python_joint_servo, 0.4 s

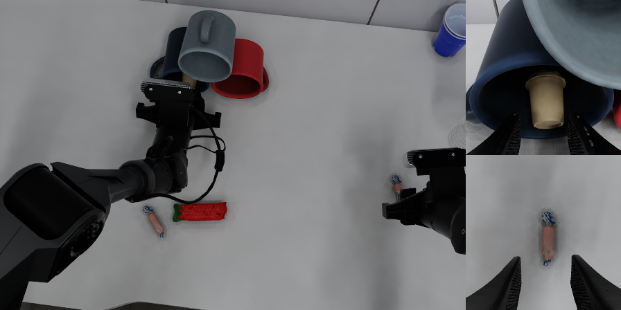R joints 0 96 -43 9 17 -16, 343 -269 80, 42 9 -90, 21 -98 0, 37. L joints -32 135 -67 -44 -42 22, 505 130 30, 88 1 -47, 0 -100 -2, 34. Camera 105 -9 874, 32 4 -95, 13 -99 0
right.servo_j([-0.002, 1.683, -0.746, 0.158, 0.293, -0.283])
right.gripper.move(0.037)
left.servo_j([-0.552, 2.353, -1.173, -0.773, -0.731, 0.390])
left.gripper.move(0.034)

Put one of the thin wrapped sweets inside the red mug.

right.servo_j([-0.008, 1.692, -0.756, 0.152, 0.306, -0.273])
right.gripper.move(0.038)
left.servo_j([-0.599, 2.242, -1.045, -0.806, -0.779, 0.372])
